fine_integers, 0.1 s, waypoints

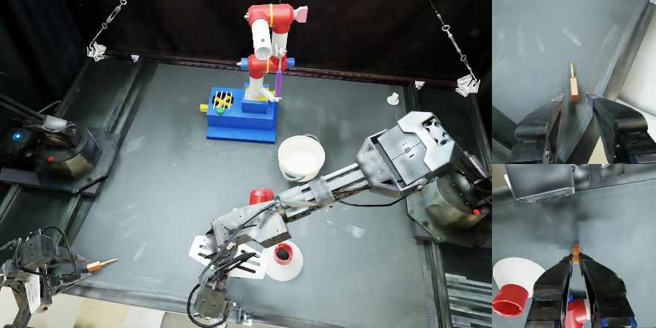R -224 12 29, 0 0 -100, 18 98 0, 6. L -272 334 28, 39 -62 -69, -84 -55 2, 27. Camera -426 -59 777, 53 9 -84, 15 -99 -2
-22411,1229,2865,2784,31290,-4,551,-27215,33443,2814,22695,-12109,9643,2690

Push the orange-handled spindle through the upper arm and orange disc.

-22415,1154,2870,2821,31266,-64,0,-26744,32797,2055,22714,-12059,9800,2638
